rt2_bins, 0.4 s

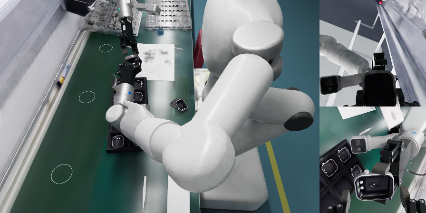R 363 -12 280, -21 84 -51, 37 55 75, 67. L 356 24 275, 2 -100 7, 90 -1 -43, 43. Camera 199 689 818, 5 -64 -77, -100 -8 0

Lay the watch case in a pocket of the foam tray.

0 126 133 125 128 128 128 117 128 128 128 128 128 128 151
